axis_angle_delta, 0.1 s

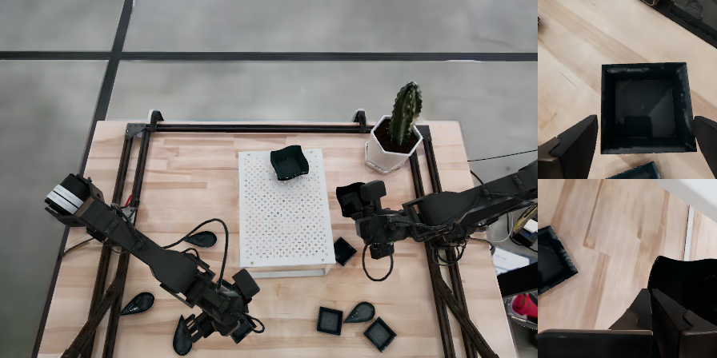R 21 -199 133, 39 52 -76, 81 20 55, 0. L -230 108 112, -28 -36 -89, -62 78 -12, 60. Camera -305 24 1040, 43 0 -90, 1 -100 0

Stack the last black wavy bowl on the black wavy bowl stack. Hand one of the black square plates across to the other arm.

right position: 0.5 0.4 1.4; rotation: 0.12 -0.53 -0.84 0.6; gripper: 0.0
left position: 0.6 -0.4 0.9; rotation: -0.02 -0.30 0.95 1.4; gripper: 4.9
